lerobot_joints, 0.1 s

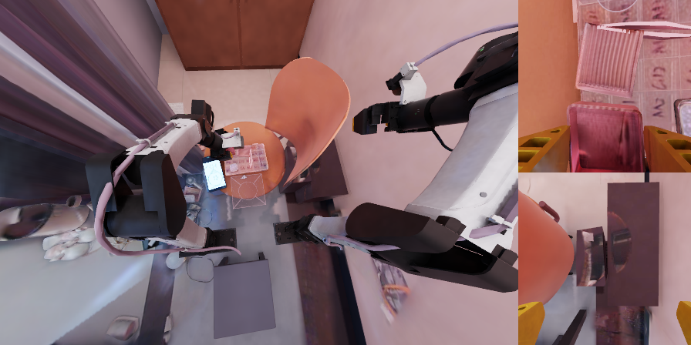R joints -40 90 108 -87 -17 -37, 278 -346 313, 46 1 -89, 1 -100 -1, 94. L joints -6 105 69 -42 25 83, 359 77 70, 14 -42 -89, -99 -1 -15, 49. Camera 63 15 631, 30 -9 -95, -11 -99 6
{"right_j1.pos": -39.9, "right_j2.pos": 90.1, "right_j3.pos": 108.1, "right_j4.pos": -87.0, "right_j5.pos": -17.4, "right_j6.pos": -37.0, "right_grip.pos": 100, "left_j1.pos": -5.6, "left_j2.pos": 105.1, "left_j3.pos": 68.6, "left_j4.pos": -42.2, "left_j5.pos": 24.5, "left_j6.pos": 83.2, "left_grip.pos": 52}

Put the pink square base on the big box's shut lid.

{"right_j1.pos": -39.9, "right_j2.pos": 90.1, "right_j3.pos": 108.1, "right_j4.pos": -87.0, "right_j5.pos": -17.4, "right_j6.pos": -37.0, "right_grip.pos": 100, "left_j1.pos": -5.1, "left_j2.pos": 107.1, "left_j3.pos": 68.8, "left_j4.pos": -42.3, "left_j5.pos": 24.5, "left_j6.pos": 83.0, "left_grip.pos": 47}
